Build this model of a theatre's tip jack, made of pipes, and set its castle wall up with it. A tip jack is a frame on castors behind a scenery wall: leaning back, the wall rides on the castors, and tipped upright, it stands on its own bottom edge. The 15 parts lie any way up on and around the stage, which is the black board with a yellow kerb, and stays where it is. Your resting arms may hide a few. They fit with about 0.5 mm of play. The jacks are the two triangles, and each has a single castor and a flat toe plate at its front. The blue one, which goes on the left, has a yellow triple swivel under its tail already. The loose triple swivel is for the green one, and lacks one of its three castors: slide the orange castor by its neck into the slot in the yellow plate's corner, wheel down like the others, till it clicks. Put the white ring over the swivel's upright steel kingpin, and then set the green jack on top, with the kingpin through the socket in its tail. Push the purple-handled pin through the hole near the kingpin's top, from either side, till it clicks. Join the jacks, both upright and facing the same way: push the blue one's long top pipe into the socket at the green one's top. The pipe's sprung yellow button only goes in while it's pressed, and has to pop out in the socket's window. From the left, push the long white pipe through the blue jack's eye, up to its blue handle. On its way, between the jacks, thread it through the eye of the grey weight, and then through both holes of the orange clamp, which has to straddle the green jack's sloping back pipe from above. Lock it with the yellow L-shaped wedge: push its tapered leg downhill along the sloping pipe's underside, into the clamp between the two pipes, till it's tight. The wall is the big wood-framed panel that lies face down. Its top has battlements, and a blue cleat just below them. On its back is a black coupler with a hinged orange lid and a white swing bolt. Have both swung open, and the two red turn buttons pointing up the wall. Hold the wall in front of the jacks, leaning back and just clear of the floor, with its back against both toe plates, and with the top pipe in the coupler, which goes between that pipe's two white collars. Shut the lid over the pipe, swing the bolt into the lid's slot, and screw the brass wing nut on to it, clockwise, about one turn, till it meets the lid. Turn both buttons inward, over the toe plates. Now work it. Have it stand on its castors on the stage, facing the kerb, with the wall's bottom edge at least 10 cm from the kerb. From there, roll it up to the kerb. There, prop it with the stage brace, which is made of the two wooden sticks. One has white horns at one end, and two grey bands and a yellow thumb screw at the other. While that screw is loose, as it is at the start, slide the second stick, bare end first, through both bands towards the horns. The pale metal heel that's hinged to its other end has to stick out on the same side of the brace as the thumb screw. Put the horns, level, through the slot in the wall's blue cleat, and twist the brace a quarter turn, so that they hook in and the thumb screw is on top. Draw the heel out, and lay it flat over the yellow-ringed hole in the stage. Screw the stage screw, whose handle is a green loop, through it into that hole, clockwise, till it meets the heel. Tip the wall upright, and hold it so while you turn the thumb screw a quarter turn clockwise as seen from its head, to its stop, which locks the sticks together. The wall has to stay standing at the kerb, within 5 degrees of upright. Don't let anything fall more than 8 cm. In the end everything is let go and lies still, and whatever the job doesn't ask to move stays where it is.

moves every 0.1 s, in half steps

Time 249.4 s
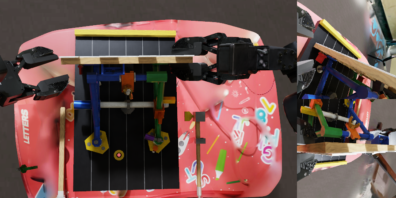C580 R522670300428568514495474597015e601617211 L459693300572555542551499414045e391611204

L498496506
L500496504
L500496504
L500496504
L500498504
hold
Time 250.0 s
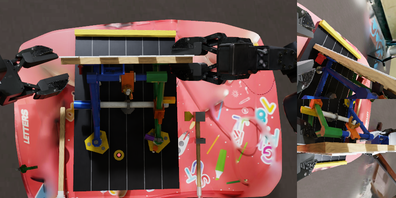C580 R522670300428568514495474597015e601617211 L459693300572555542551499414045e392611205

hold
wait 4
L510504503
L520510509
L525512511
